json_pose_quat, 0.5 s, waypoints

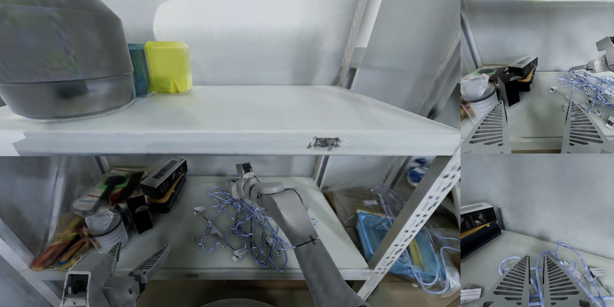R 685 20 95, 80 35 -48, 39 -92 -1, 26. L 334 251 161, 93 -2 -37, -2 -100 0, 119. Base. Camera 34 23 617, 87 0 -50, 0 -100 0
{"right": {"position": [0.685, 0.020, 0.095], "rotation": [0.105, -0.843, -0.172, -0.498], "gripper": 0.026}, "left": {"position": [0.334, 0.251, 0.161], "rotation": [0.004, 0.828, -0.008, 0.560], "gripper": 0.119}, "base": [0.000, 0.000, 0.000]}

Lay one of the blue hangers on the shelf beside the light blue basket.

{"right": {"position": [0.693, 0.023, 0.057], "rotation": [0.105, -0.843, -0.176, -0.497], "gripper": 0.024}}
